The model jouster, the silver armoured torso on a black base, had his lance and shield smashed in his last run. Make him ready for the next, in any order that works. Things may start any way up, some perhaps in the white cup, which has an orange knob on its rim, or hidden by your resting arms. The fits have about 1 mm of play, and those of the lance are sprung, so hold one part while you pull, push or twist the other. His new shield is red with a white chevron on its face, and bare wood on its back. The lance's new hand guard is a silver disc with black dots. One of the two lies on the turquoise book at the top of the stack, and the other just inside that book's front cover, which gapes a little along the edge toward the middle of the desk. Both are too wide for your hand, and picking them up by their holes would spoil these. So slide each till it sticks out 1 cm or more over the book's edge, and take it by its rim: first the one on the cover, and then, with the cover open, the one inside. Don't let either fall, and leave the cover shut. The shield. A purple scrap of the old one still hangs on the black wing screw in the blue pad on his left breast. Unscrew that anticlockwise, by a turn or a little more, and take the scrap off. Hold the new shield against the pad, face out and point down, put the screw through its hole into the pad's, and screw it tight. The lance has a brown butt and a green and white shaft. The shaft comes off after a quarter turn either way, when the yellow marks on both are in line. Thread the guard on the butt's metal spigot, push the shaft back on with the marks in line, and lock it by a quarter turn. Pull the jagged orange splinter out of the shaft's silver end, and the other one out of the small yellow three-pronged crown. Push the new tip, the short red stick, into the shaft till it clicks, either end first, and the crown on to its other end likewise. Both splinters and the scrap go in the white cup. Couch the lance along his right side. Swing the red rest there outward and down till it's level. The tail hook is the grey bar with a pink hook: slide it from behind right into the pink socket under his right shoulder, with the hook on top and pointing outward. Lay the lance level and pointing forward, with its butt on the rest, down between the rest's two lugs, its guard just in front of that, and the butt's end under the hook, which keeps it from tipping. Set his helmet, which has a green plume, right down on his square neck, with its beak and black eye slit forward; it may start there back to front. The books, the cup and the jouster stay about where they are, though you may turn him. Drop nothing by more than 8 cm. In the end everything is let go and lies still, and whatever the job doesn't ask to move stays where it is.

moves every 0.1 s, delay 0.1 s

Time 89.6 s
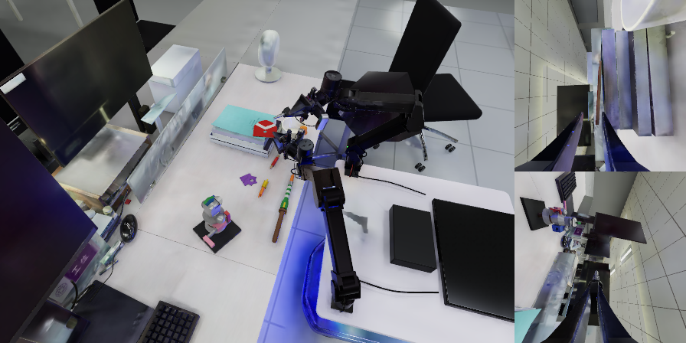C551 R525671450419501442510402485010 L515728482435500576498600498027

R496508506498502496491 L500505502499501501473
R496508507498503496491 L500504502499501501486
R497508506499502496491 L500502501
R497508505499502496491 L500501501
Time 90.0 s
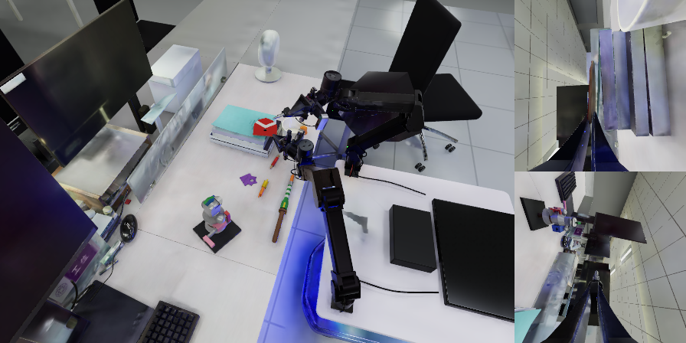C551 R524671450419501442510402485010 L515728482435500576498600498004

R497508505498502496491 L500502501
R497508506498503496491 L500502501
R497508506498503496491 L500502501
R496508506498503496491 L500502501
R496509506498503495491 L500502501
R496509507498503495491 L499502501
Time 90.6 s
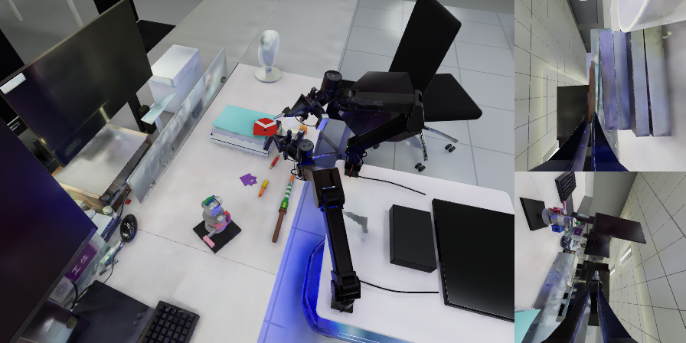C551 R525671450419500442510402485010 L515728482435500576497600498004

R496509507498503496491
R496508506499503496491
R496508506499503496491
R496508507498503496491
